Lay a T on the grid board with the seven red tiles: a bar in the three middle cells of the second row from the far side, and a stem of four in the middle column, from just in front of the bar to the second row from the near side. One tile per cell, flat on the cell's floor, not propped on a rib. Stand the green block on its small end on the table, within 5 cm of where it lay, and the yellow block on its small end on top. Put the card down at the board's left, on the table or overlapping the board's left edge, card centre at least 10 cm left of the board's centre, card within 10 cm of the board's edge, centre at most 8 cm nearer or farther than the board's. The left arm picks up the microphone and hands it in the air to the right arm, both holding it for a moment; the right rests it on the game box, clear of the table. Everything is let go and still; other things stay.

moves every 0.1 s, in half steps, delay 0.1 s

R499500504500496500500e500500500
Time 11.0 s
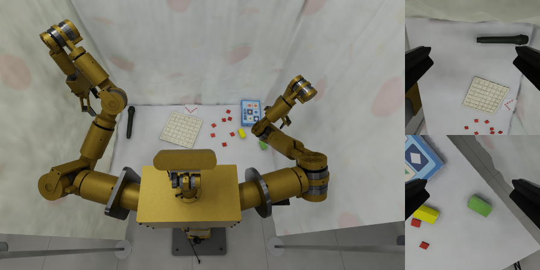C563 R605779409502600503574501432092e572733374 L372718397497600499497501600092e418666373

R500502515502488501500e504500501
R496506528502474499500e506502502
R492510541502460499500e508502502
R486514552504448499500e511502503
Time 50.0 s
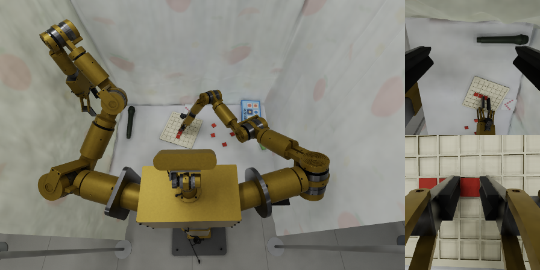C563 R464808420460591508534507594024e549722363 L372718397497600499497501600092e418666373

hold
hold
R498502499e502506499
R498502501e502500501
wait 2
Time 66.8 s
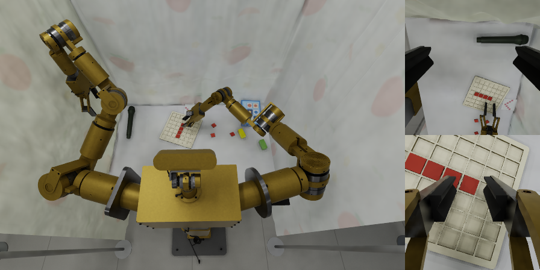C563 R469802426448585513499484599035e572727373 L372718397497600499497501600092e418666373

hold
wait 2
R502500501e502504499
R510498503502498499500e502506499
R519496506502492499500e504508499
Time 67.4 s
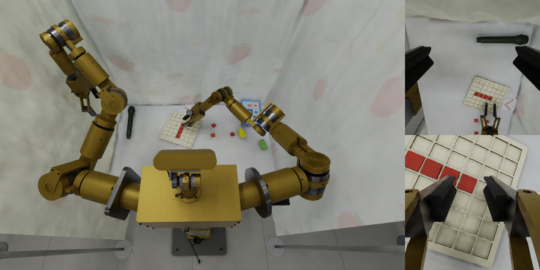C563 R469802427449585513498484599035e572727374 L372718397497600499497501600092e418666373

R530500505501490498500e502510499
R541500508499490496500e503512497
R553500510499486496500e503512497
R564500511499484496500e507514498
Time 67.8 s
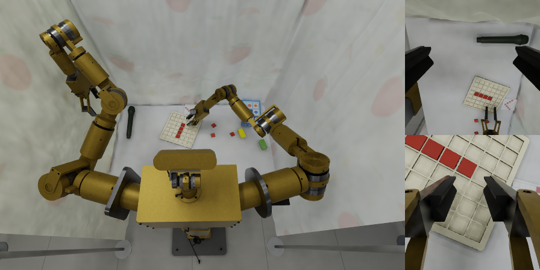C563 R477801428450586509488483598035e573729373 L372718397497600499497501600092e418666373

R578504511497484495500e509516498
R587506509495486496500e511518497
R597510504494486498500e515522498
R606514496492486500500e520522498
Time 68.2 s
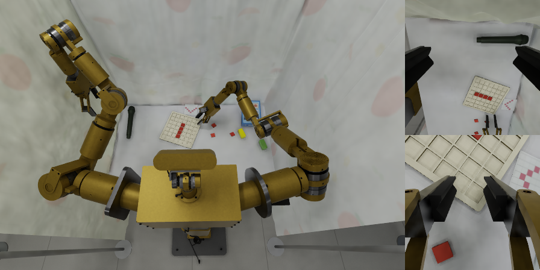C563 R494802429453588501474485595035e574732373 L372718397497600499497501600092e418666373

R614518490490486499500e520520498
R614516482489488501500e519520499
R611516473488490505500e522522496
R607518465486490506500e521520498
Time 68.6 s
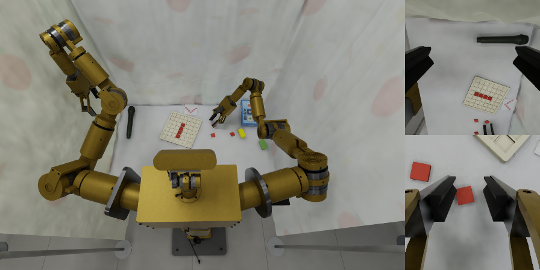C563 R518805426453588489462491592035e578736373 L372718397497600499497501600092e418666373

R598514458486492506500e521518498
R586508457487494509500e522518496
R576508456488496511500e520518496
R563506458489498509500e518516495
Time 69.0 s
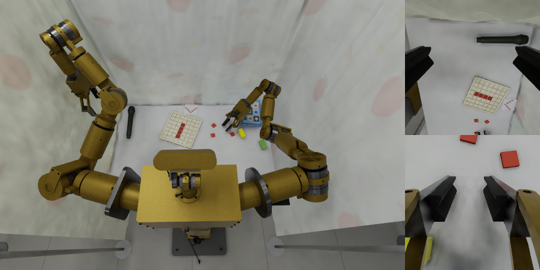C563 R538807417449583477455497589035e583739373 L372718397497600499497501600092e418666373

R548504464491498508500e516512496
R533502474494500507500e511508497
R519502485494502505500e507504498
R509502492e504502501
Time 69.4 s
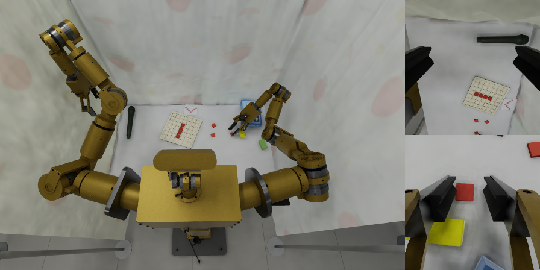C563 R547808411445579472454499589035e585742372 L372718397497600499497501600092e418666373

R503500497
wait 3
R501502498
R502504501
R500504500500502500500
R501504498
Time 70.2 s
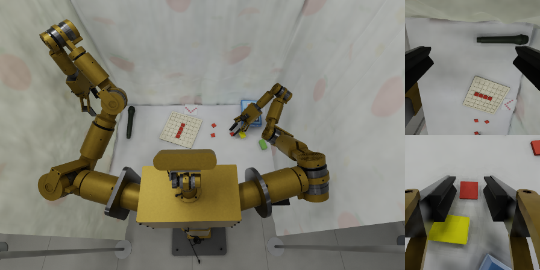C563 R548808410445578472454500589035e586742372 L372718397497600499497501600092e418666373

R501504498
R501504498500504500500
R501504498
R501506498500504500500
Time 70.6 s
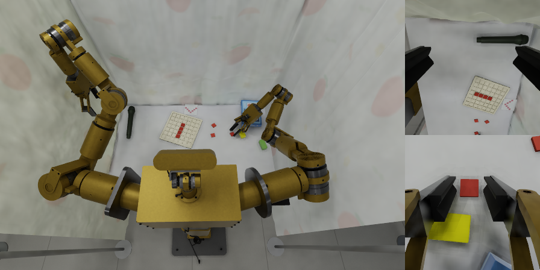C563 R548809410444579473456499590035e586743371 L372718397497600499497501600092e418666373

R501506498
R501506498
R501504498
R501504498
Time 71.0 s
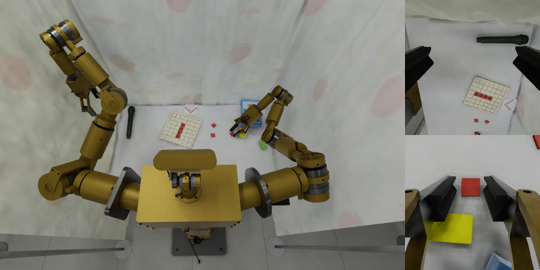C563 R548810409444579474457500590035e586745370 L372718397497600499497501600092e418666373

R500504500
R500504500
hold
R500504500
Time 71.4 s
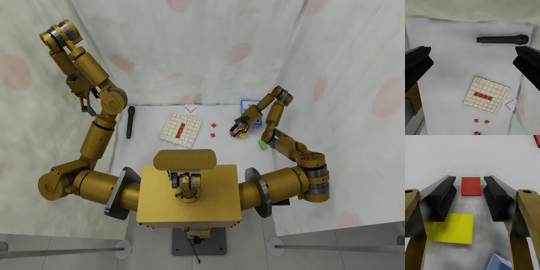C563 R549810409444579474457500590035e586745370 L372718397497600499497501600092e418666373

hold
R501504498
R501504498
hold
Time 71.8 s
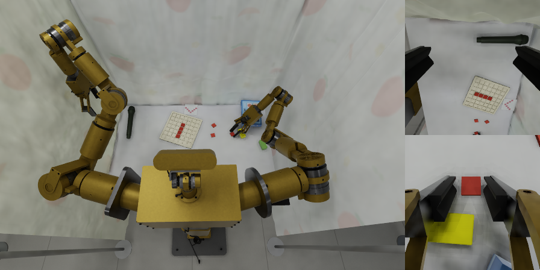C563 R548811409444579474457500590035e586745370 L372718397497600499497501600092e418666373

R500500500
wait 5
R500500500500500500485
R500500500500500500485
R500500500500500500489
R502500499
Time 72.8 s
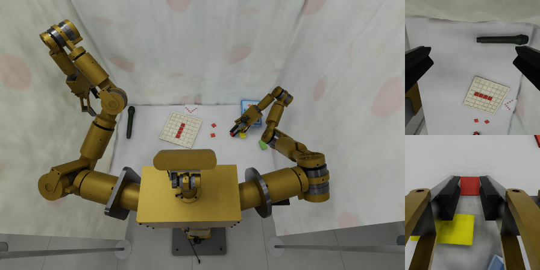C563 R548811409444578474458500591024e586745370 L372718397497600499497501600092e418666373

hold
hold
R500490500500500500506
R500480500
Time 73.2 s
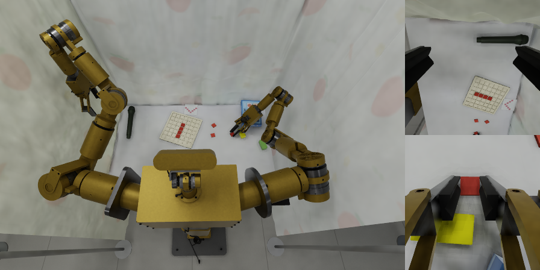C563 R549810409444578474457500591024e585745370 L372718397497600499497501600092e418666373

R488464507
R474452511
R481470507
R495490503
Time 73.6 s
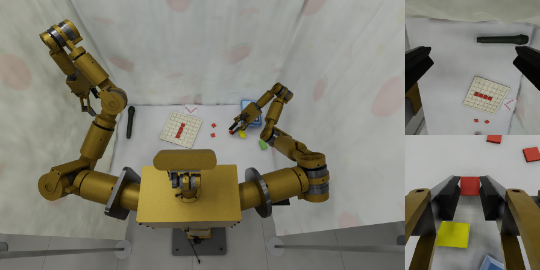C563 R546803410443578474457499590024e584742371 L372718397497600499497501600092e418666373

hold
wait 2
R497500503e498500499
R491502508501502496500e496498501
R482502511502504494500e492496500
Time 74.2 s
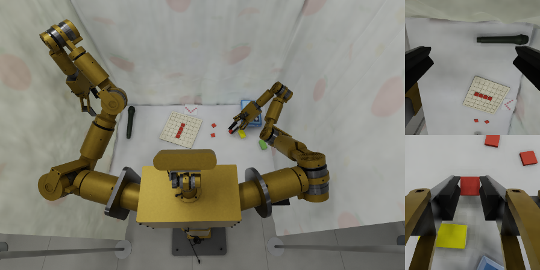C563 R545803410444579474458500591024e583742371 L372718397497600499497501600092e418666373

R472500517502504492500e491492502
R464500523501504490500e489488503
R456500529503506489500e486486504
R447498530503510489500e483488501
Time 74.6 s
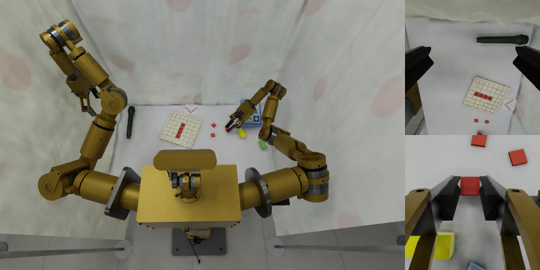C563 R539803415449583478462502593024e581740372 L372718397497600499497501600092e418666373

R441498530503510489500e482486503
R434496530506512487500e480484502
R428494531508514488500e479484500
R423496527507514490500e480482502
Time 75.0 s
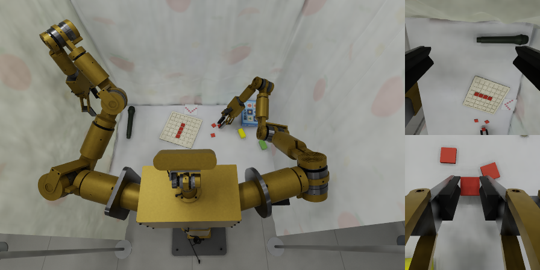C563 R526803422455588486473502596024e577737372 L372718397497600499497501600092e418666373

R420494522507516492500e480480502
R419494520507518492500e480480502
R420496516507520492500e482478503
R423496512506520493500e484478504
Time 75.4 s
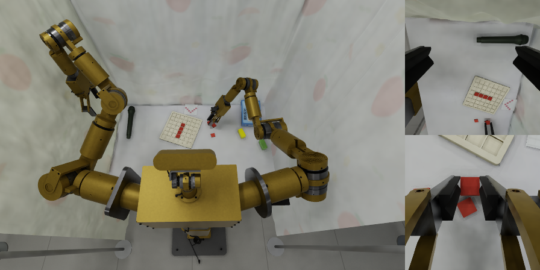C563 R508802427459591496488499599024e573734372 L372718397497600499497501600092e418666373

R426498509506520495500e485478502
R431498508507520498500e485480502
R436500506507520498500e487484500
R444502504504520499500e489482501
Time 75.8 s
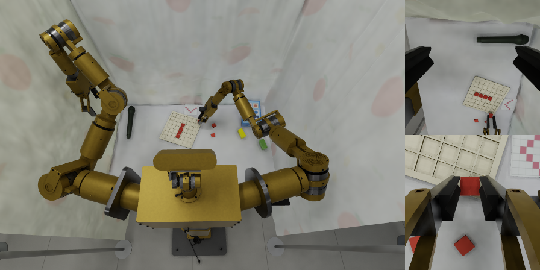C563 R492802430462592507506495600024e570730372 L372718397497600499497501600092e418666373

R451502504504518501500e491484502
R457504504504518501500e493486502
R463504504504518501500e495486503
R472504504504516501500e498488501
